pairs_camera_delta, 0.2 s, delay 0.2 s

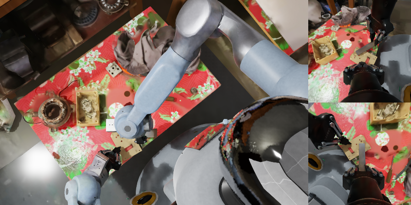R -33 118 1245, 12 21 97, 1 -98 21, 26. L -130 172 1256, 28 -31 91, 87 49 -10, 0. Camera 1287, 0 -21 -98

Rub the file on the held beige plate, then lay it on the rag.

R: position x=+0 y=-1 z=-2 rotation rx=-0.1 ry=-0.2 rz=-0.1 grip=-26 | L: position x=+0 y=-1 z=-4 rotation rx=+0.2 ry=+0.1 rz=+0.0
